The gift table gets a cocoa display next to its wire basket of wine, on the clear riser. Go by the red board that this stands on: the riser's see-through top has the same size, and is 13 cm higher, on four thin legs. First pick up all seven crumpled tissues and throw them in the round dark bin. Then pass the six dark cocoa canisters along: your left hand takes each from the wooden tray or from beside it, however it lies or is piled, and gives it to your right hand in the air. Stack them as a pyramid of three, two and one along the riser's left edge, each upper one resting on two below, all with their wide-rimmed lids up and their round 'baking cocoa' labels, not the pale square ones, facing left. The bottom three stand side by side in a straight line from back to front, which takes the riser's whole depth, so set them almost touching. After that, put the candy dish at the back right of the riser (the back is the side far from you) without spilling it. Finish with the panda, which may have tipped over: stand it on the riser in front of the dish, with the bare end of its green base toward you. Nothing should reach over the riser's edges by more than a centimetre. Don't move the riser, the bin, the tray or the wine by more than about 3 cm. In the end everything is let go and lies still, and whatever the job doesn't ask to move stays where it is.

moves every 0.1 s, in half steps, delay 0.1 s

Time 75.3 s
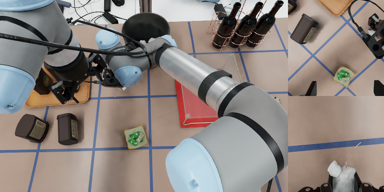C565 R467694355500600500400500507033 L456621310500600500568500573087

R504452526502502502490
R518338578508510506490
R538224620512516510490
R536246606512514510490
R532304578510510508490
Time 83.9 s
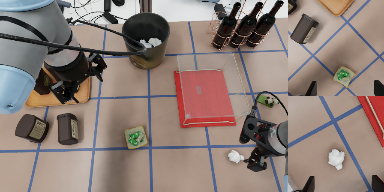C565 R585672275500600500547500588088 L456621310500600500568500573087

R500508490
R500504496
hold
hold
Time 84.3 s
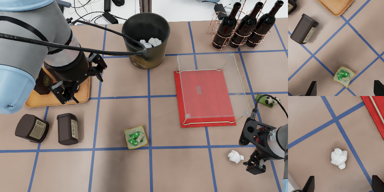C565 R585673274500600500549500587088 L456621310500600500568500573087

hold
R500512498500504500500
R498526498500508500500
R498536498500512500500
R498544498500516500500
R498544498500516500500
R498546498500512500500
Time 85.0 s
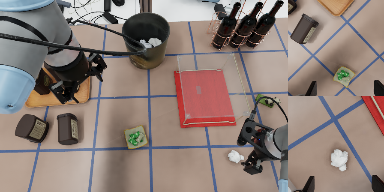C565 R585677273500600500554500584088 L456621310500600500568500573087

R498548498500508500500
R498550498
R500550500
R500550500
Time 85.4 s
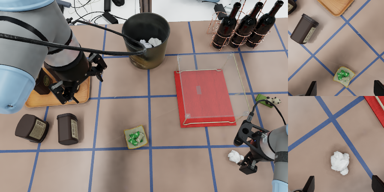C565 R585683273500600500556500583088 L456621310500600500568500573087

R500550500
R500550498
R498550498
R498550498
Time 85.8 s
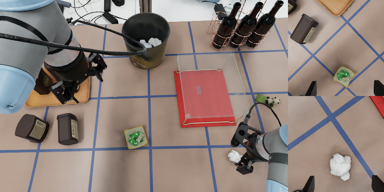C565 R585688273500600500557500582088 L456621310500600500568500573087

R498550498
R500550498
R500548498
R500546500
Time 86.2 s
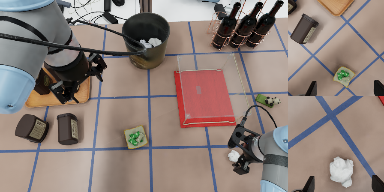C565 R585695273500600500557500582088 L456621310500600500568500573087

R500548500
R500542500
R500530498498500500460
R500518498500500500460
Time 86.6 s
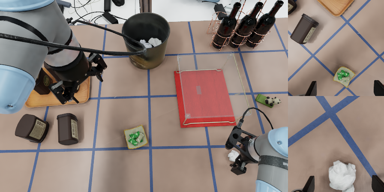C565 R585700273500600500557500582088 L456621310500600500568500573087

R500510498500500500460
R500506498
R500502500500500500460
R500502500500500500460
